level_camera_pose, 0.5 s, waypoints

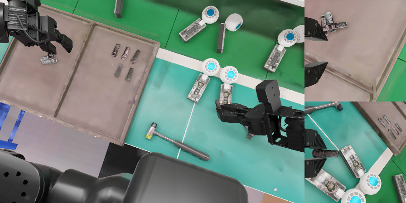R 224 770 106, -50 82 28, 79 30 53, 19. L -336 788 333, 1 100 0, 99 -1 11, 44. Camera 862, -1 98 18, 100 1 0
R556693277450582528579530553019 L416697333501600500599499511044

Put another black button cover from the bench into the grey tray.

R532692282448581527584554501005 L400703339499600500597500523044
